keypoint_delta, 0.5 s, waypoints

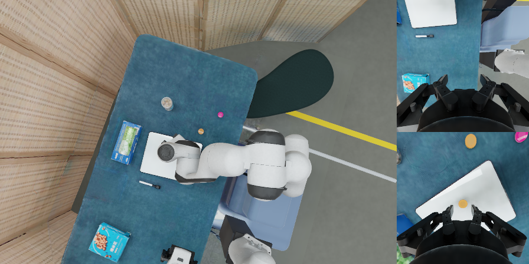R -127 1361 -18, 0 100 0, 70 0 -72, 48. L -73 1116 -446, 4 100 0, 95 -3 -31, 85. Camera 1417, 0 100 6, 100 0 0

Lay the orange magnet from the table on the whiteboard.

R502496500496500503503500496
